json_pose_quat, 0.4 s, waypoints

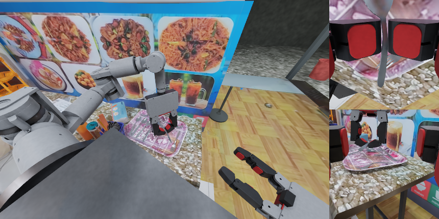R 450 -87 177, 27 96 1, 96 -27 1, 106. L 472 273 54, -10 -16 -98, 86 -50 0, 1. Base. Head 35 43. Camera 123 32 665, 60 42 -68, 58 -82 0
{"right": {"position": [0.450, -0.087, 0.177], "rotation": [0.427, -0.559, -0.429, -0.566], "gripper": 0.106}, "left": {"position": [0.472, 0.273, 0.054], "rotation": [0.046, 0.863, 0.495, -0.084], "gripper": 0.001}, "base": [0.000, 0.000, 0.000], "head": [0.610, 0.750]}

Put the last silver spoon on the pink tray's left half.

{"right": {"position": [0.450, -0.087, 0.178], "rotation": [0.428, -0.559, -0.429, -0.566]}, "left": {"position": [0.473, 0.279, 0.060], "rotation": [0.047, 0.863, 0.497, -0.082], "gripper": 0.000}, "base": [0.000, 0.000, 0.002]}
